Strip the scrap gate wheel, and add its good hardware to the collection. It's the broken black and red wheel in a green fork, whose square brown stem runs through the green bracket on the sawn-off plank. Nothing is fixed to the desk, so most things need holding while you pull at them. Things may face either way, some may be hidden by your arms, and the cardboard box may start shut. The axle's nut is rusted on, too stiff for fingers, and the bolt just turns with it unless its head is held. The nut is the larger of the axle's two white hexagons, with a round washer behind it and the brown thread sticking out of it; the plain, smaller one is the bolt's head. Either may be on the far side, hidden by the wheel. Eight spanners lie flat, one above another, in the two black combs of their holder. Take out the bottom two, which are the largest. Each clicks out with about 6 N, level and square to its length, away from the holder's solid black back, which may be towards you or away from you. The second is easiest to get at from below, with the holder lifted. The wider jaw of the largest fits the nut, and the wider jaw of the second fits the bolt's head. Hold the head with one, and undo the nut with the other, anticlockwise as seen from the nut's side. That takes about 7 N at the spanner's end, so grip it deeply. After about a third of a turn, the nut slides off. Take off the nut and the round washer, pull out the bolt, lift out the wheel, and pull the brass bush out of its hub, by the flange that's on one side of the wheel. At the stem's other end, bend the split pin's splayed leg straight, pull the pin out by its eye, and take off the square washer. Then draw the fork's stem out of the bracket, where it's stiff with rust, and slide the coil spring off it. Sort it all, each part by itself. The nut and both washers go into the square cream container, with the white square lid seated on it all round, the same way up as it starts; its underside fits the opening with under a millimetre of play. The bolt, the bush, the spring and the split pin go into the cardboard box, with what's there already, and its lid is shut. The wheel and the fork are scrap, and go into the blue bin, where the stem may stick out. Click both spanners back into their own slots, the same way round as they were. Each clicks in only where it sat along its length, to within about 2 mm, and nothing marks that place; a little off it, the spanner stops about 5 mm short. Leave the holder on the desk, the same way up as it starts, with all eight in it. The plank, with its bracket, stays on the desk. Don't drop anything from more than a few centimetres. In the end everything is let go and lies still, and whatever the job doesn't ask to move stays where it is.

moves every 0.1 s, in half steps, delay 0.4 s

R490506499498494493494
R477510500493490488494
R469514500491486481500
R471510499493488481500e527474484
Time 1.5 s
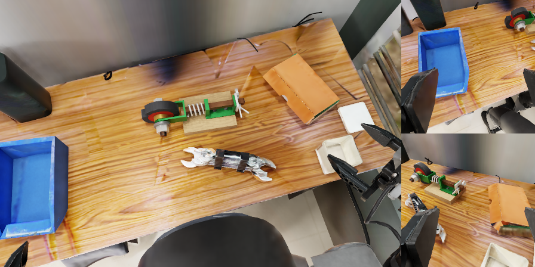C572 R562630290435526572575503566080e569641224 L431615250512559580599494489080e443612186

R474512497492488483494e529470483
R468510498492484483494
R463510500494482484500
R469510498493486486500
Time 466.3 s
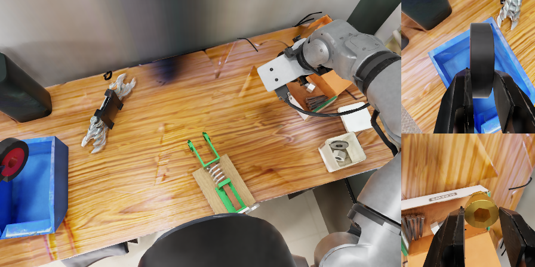C572 R541651332484595526452469582031e563586282 L413637282523584550591499459019e431594219

R510494517500504494490
R510496517500504492490
R512492518500504492490
R512492518502504494490
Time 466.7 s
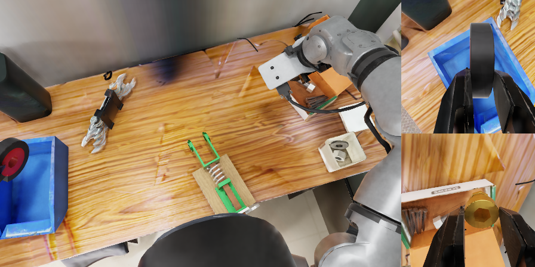C572 R544652333489596524451473583031e562587283 L413637282523583550591499459019e431594219

R514494516500504494490
R512494516502504494490
R510492517502504494490
R508490517502504494490
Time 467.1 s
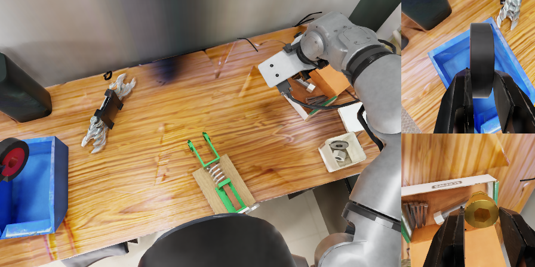C572 R545653334494597522450478584031e560589284 L413637282523583550591499459019e431594219

R506490516503504497490
R503488513
R501490511
R501490511
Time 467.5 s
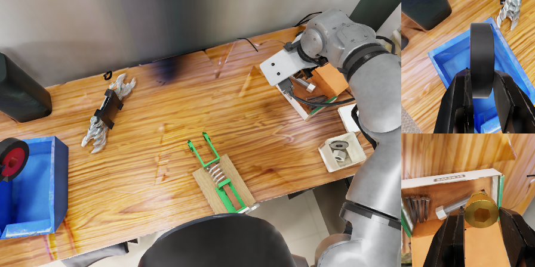C572 R547654335498598520449482584031e558590285 L413637282523583550591499459019e431594219

R501490511
R501490511
R501490511
R501488511
R501490511
R501490511
R503488511
R501488511
R501488511
R501488511
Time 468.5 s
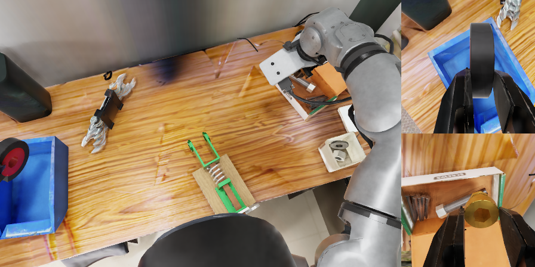C572 R547654335499598519449483584031e558591285 L413637282523583550591499459019e431594219

R503488513504504501490
R503488513504504501490
R501488513
R498494506
R498494506
R500496506
R500496506
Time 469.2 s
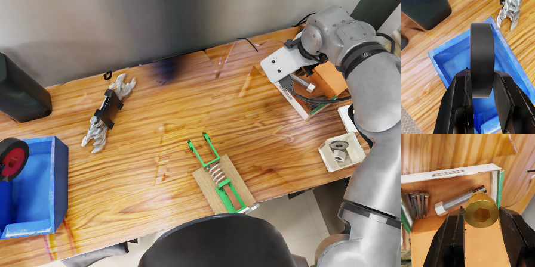C572 R548653336499598520450483585031e558591285 L413637282523583550591499459019e431594219

R500494506
R500494506
R500494508
R500494506
R500506508 L500512500
R502518507 L500524500
R504526507502504499490 L501530502
R503524511 L501528504
R501520511 L503526505
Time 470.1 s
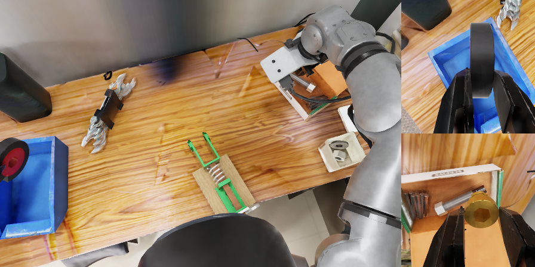C572 R548653336499598520450483585031e557592285 L413637282524584550591499459019e431594219

R505518512 L501524502
R501514511 L501522502
R501514511 L501522502
R501512511 L501520504
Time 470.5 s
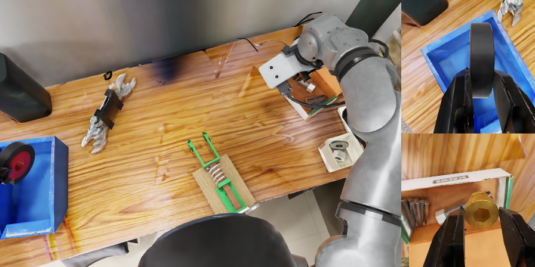C572 R548659335500598519450484585031e557594286 L413642282524584549591498459019e431594220

R501510511 L501518504
R501508511 L497516503
R501506511 L498514501502500501490
R502504509 L498510501
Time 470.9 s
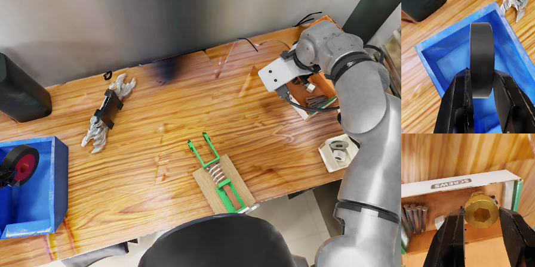C572 R548663336500598519450484585031e556598287 L414647282524584549591498459019e430595220

R500502508 L498508501
R500500508 L498508501
R502500509 L498510501
R502500509 L498510501
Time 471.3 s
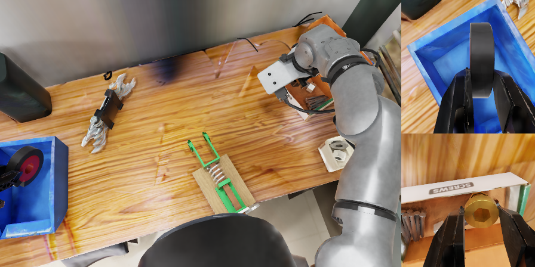C572 R549666336500598519450484585031e555600287 L414650282525584549591498458019e430596221

R502500509 L498510501
R500500506 L498510499
R500498508 L498510499
R502500509 L498510501
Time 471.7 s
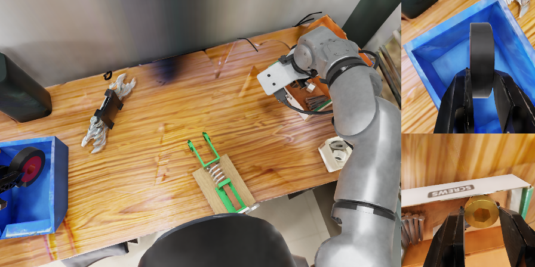C572 R548667336500598519450483585031e555601287 L414652282525584549591498458019e430597222

R502500507 L498510501
R502500509 L496510501
R502500507 L496508499
R502498507 L496504501
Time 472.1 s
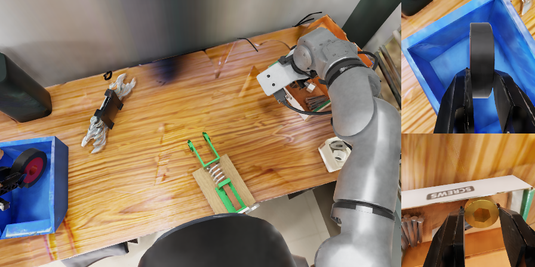C572 R548668336500598519450483585031e555602287 L414654282525584549591498458019e430597222

R501498504 L496502501
R503498505
R501500504
R501500504
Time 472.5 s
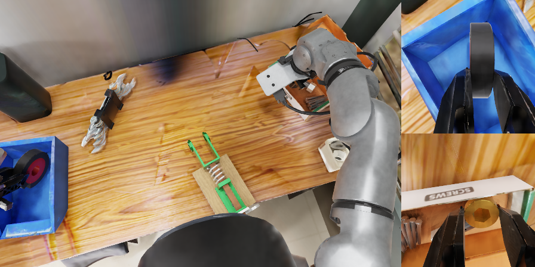C572 R548668336500598520450483585031e555602287 L414655282525584549591498458019e430598223

R501498504
R501498504
R501500504
R501498504
R501498504
R501500504
R501498504
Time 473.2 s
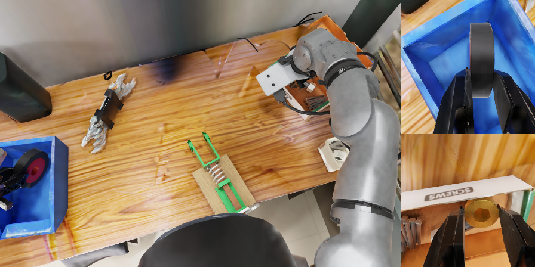C572 R548668336500598520450483585031e555602287 L414656282524584549591498458019e430598223

R501498504
R501500504
R501500504
R501498504
R501498504
R501500504
R501498504
R501498504
R501500504
R501500504
R501498504
R501498504
R501498504
R501500504502502501514 L500500500500500500520
R501500504502502501507 L500500500500502500520
R501498504502502501506 L500500500500500500517
R501498504
R503498505
R503498505
R503498505
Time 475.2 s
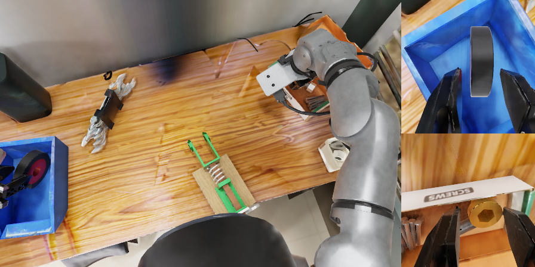C572 R548668336499598520451482585039e555603287 L414655282524583550591499458037e430598223

R503496505
R503496505
R503496505
R503496505
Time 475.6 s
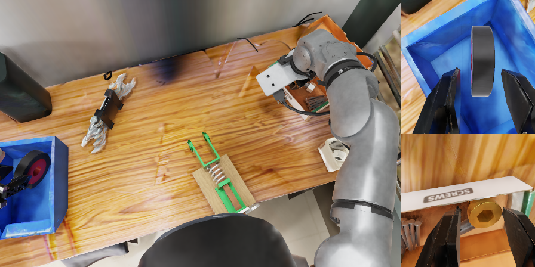C572 R548668336499598520451482585038e555603287 L413655282524583550591499458038e430598223

R503496505
R503496505
R501498502
R503498503
R501498502
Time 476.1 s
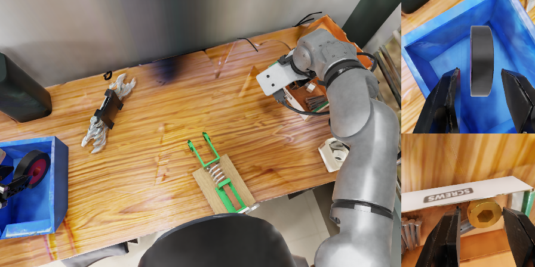C572 R548668336499598520451482585038e555603287 L414655282524583549591498458038e430598223

R503496505
R503496505
R503496505
R505496505
R503496505
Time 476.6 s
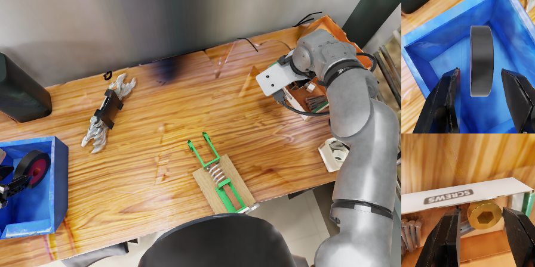C572 R548669336499598520451482585038e555603287 L414655282524583549591498458038e430598223

R505496505
R503496503
R503496505
R503498503
R503496505
R503498503
R503498503
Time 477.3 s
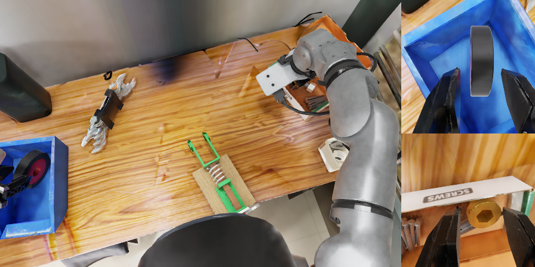C572 R548668336499598520451482585038e555603287 L414655282524583549591498458038e430598223

R501498502
R503498503
R501498502
R503496503
R503496503
R503496505
R505496505
R505496505
R503496505
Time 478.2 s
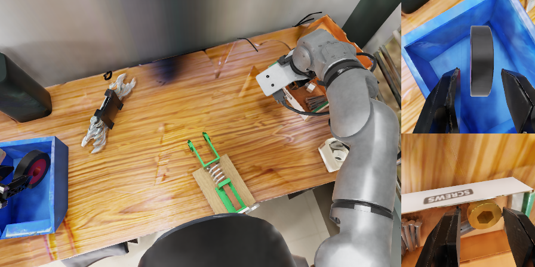C572 R548669336499598520451482585038e555603287 L414655282524583549591498458038e430598223

R503496505
R503496505
R505468497 L493470481
R505438491 L484440460
R505422483 L493430457502508501500
R509430475497500495500 L511442466504518501500
R510460480495500495500 L529468485506524502508
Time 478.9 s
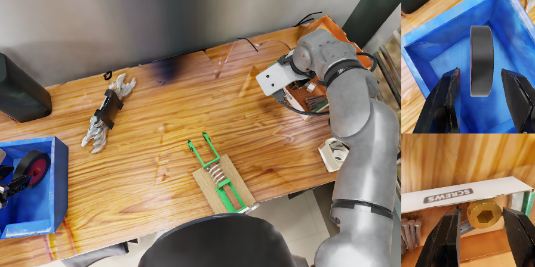C572 R548668336499598520451482585038e555601287 L413655282524583550591498459038e430598222

R507484488 L533486499509524505508
R503500495 L537498510509524505500
R504498501 L537500510509522505500
R503496503 L529504506505518503500
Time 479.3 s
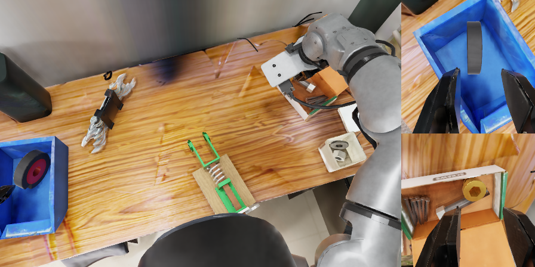C572 R548654335498598521452480585038e559590285 L413645275526582551590499456039e431595215

R503494505 L530504504505518503505
R503494505e509504498 L529504506507518504505
R503494505e509504498 L533504507510520503500
R500494506 L535504507510522503500
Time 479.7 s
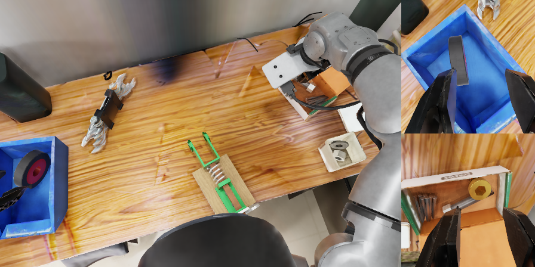C572 R548654333499598519451483586038e560589284 L419643276532580551583502444045e432594213

R499496504 L530504504507518504500
L530504504507518504505
L532504504507520504505
L533504507508522502500
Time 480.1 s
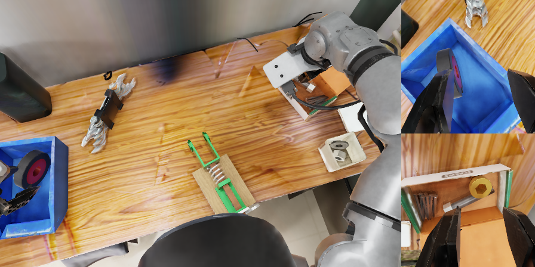C572 R549654333500598519451483586038e561589284 L424644277537578551577506436050e432594213

L537504508508522502500
L533504507508518502500
L533504507507518504505
L535504507507520504505
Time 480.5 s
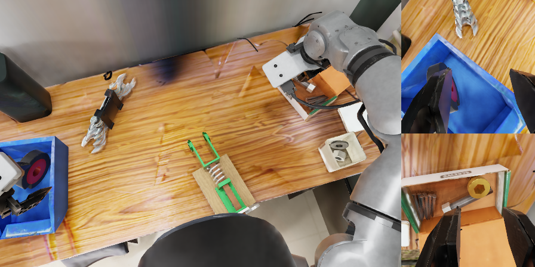C572 R548653333500598520451483585038e561589284 L429644278540576550569510429054e432594213

L538506506508522502500
L540506506508524502500
L534504505508520502500
L533504507508520502500
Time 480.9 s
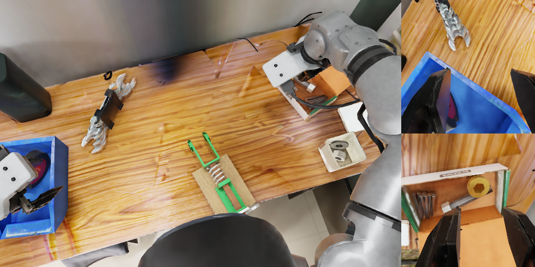C572 R549653334500598520451482585038e561589284 L435644279545575549562514423057e431594213

L534504505508520502500
L538504506508522502500
L538504506508522502500
L534504505508520502500
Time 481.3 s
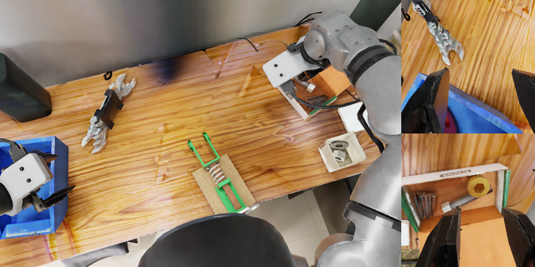C572 R549653334500598520451482585038e561589284 L440645281549573547552519417058e431595215

L534504505507520504500
L536504505507520504500
L540504505505522503500
L540502506507522504500
